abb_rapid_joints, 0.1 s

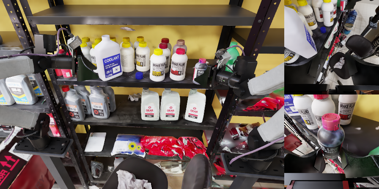R joints 11 77 24 46 -33 0, 343 -238 49, 71 70 -10, 69 -72 -7, 52. L joints -7 52 35 -5 57 18, 243 235 111, 41 -89 -20, -91 -42 0, 80. Camera -381 -48 460, 80 10 -59, 12 -99 -1
T_ROB_R: MoveAbsJ [10.9,77.2,24.4,45.7,-33.3,0.2], vmax, fine, tool0;
T_ROB_R: g_MoveTo 51.7;
T_ROB_L: MoveAbsJ [-6.7,52.1,35.3,-5.0,56.8,18.4], vmax, fine, tool0;
T_ROB_L: g_MoveTo 80.4;

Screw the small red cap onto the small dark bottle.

T_ROB_R: MoveAbsJ [10.8,86.7,29.7,54.4,-33.9,-0.8], vmax, fine, tool0;
T_ROB_R: g_MoveTo 10.7;
T_ROB_L: MoveAbsJ [-3.6,52.7,29.7,13.1,47.9,9.6], vmax, fine, tool0;
T_ROB_L: g_MoveTo 80.6;
